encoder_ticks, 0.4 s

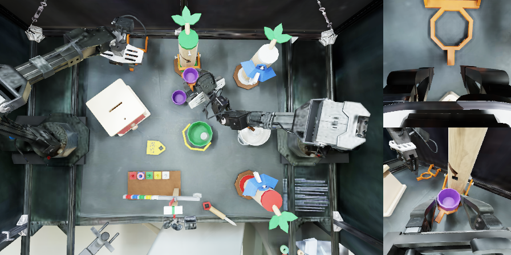R joints -13 22 35 57 -49 -29, 237 -24 82, 77 55 -33, 58 -81 1, 56. L joints 48 13 17 3 57 -33, 287 216 55, 4 1 -100, -20 -98 -1, 36. Camera 2 -3 852, 6 -3 -100, 0 -100 3
1895,2293,2446,2696,1487,1714,56,2599,2192,2244,2079,2693,1677,36

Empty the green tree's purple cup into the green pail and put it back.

1894,2287,2454,2693,1486,1717,71,2583,2167,2275,2102,2657,1647,36
